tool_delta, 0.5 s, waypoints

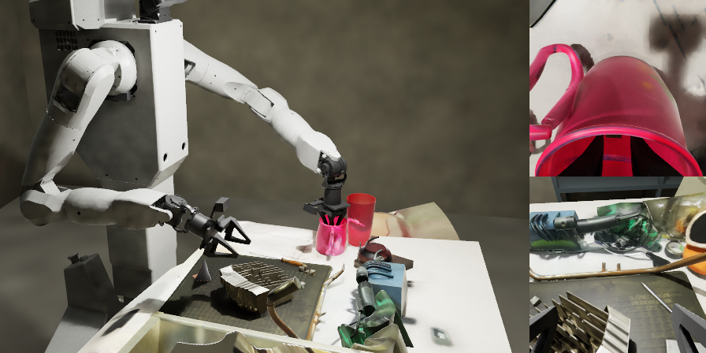R -65 732 1460, 88 36 -32, -34 -1 -94, 89. L 220 848 1833, 1 100 -1, -56 1 83, 21. Camera 931, 0 34 94, 100 0 0

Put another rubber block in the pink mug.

R502499500 L527486438499501502501
